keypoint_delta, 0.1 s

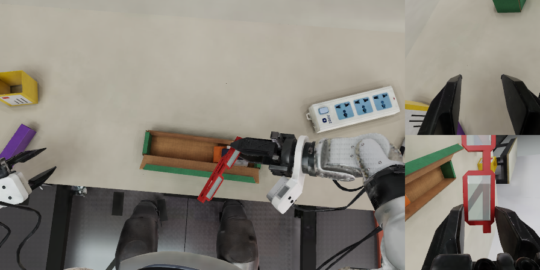R 62 675 110, -90 41 17, -37 -90 23, 27. L -290 758 98, 65 51 57, 34 47 -81, 36. Camera 852, 0 98 19, 100 0 0

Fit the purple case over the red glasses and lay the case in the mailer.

R500500500495489503504511497 L479503497495507503472515512
